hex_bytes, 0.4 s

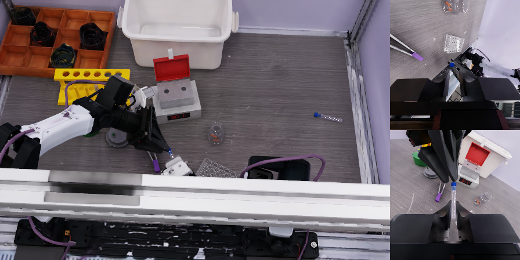R -43 1182 573, -41 10 91, 86 -29 42, 11. L -83 1140 607, 79 62 0, 62 -79 -6, 24. Camera 1284, 0 87 50, 100 0 0

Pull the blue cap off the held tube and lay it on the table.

7FA7FC7FF8017F27D7FFF7FC805879800808806B96
